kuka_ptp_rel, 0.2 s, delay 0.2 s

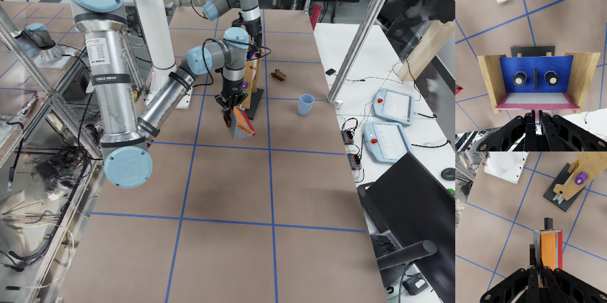R joints 61 -83 135 -121 129 -78, 387 -447 317, -5 -2 -100, 93 37 -5, 7. L joints -36 -154 -95 -75 -102 -232, 511 -57 327, 29 -13 -95, 28 96 -4, 9. Camera 414 -1141 1008, -3 58 -82, 100 6 0

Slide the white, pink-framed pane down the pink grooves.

R: GRIP(0.0)
L: PTP_REL {A1 0.06, A2 0.09, A3 0.07, A4 -0.16, A5 0.05, A6 -0.03}
L: GRIP(0.0)
